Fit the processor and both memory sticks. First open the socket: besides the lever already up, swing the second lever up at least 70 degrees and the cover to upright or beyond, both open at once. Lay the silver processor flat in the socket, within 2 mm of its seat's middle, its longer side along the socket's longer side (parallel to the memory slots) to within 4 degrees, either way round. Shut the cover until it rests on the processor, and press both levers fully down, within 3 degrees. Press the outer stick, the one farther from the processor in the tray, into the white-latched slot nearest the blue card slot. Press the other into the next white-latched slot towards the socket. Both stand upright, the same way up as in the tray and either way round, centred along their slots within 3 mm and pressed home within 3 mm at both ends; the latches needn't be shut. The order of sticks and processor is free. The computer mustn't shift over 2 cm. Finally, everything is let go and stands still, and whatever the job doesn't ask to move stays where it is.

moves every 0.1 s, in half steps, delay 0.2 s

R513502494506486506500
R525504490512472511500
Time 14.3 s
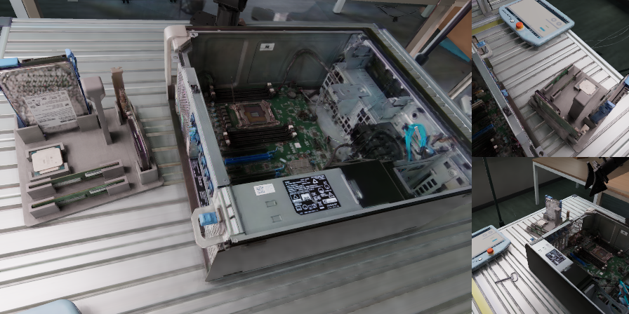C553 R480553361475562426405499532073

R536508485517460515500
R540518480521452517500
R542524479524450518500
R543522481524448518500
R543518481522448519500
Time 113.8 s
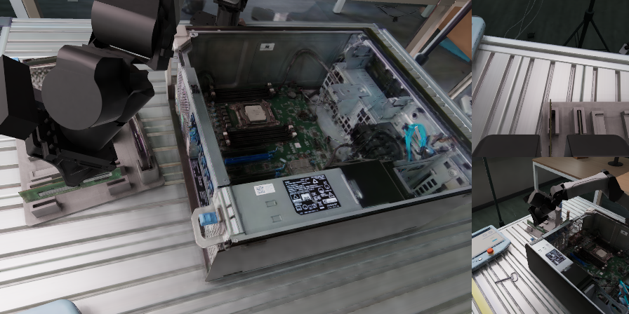C553 R451605303437570466454502589000

R498502508
R500498507
R498494504
R498492501
R497492499
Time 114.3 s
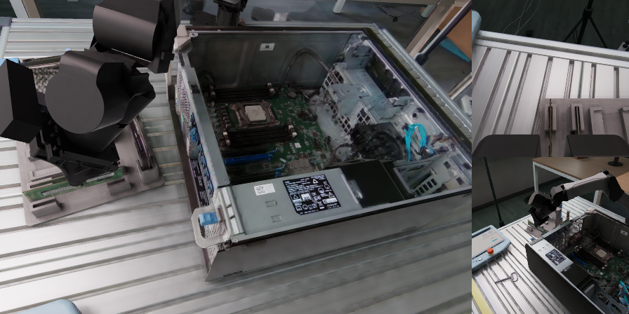C553 R452606304437570467454501589000

R498496501
hold
hold
hold
R499464498494500502500
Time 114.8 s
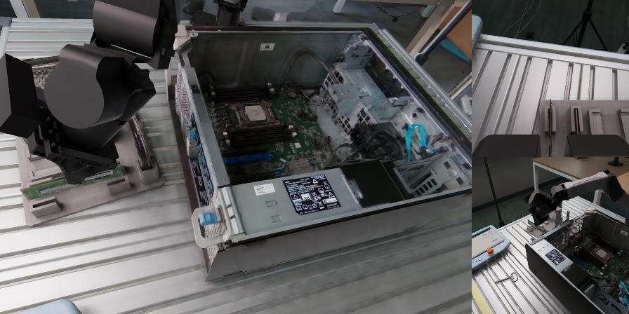C553 R451605304437570466455502589000

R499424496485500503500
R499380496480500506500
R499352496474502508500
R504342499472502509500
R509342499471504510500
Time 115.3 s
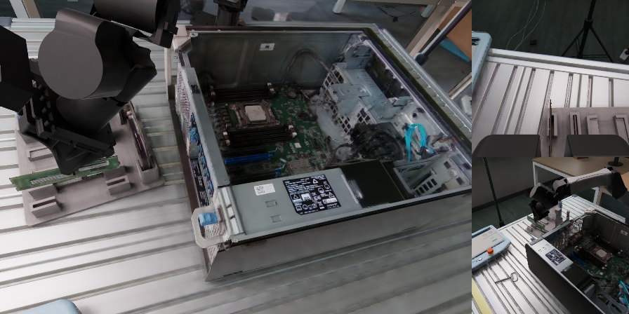C553 R451595304435566463455506589000

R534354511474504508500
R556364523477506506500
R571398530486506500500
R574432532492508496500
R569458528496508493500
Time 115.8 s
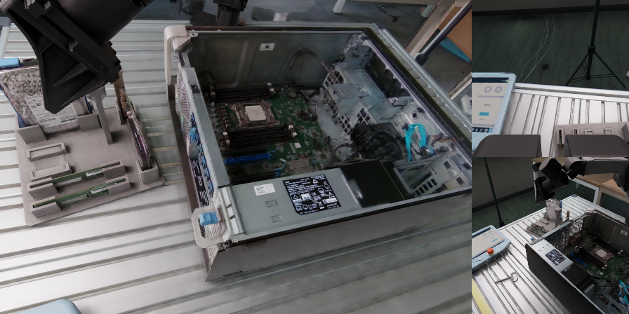C553 R456566307431556455455516588000

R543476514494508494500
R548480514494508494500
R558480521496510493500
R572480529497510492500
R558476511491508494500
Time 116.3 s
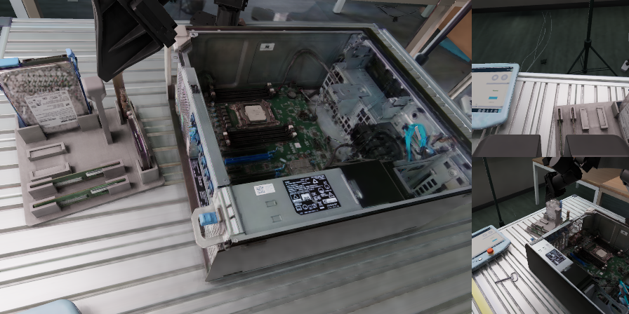C553 R469560314431559458458514590000

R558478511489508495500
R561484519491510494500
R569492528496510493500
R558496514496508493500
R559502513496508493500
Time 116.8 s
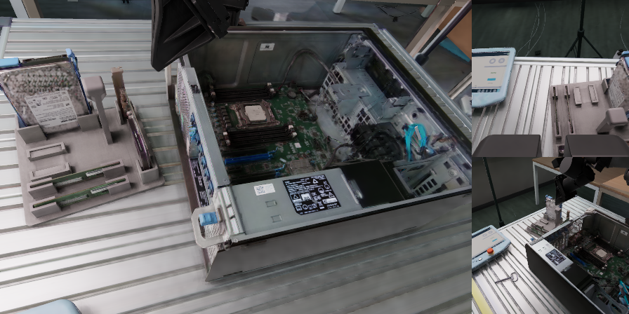C553 R483559321432562462460512591000

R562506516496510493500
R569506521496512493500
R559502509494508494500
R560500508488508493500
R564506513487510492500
